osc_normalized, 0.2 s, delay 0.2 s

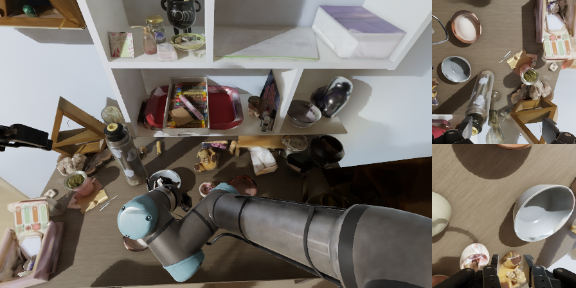R 424 84 121, 61 -16 -77, 60 73 33, 35. L 374 369 423, 45 0 -89, 0 100 1, 88. Camera 81 -3 765, 64 -5 -76, -5 -100 3

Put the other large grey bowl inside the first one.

[-0.002, -0.002, -0.001, 0.000, 0.000, 0.000, 0.19, 0.000, 0.000, 0.000, 0.000, 0.000, 0.000, -1.00]
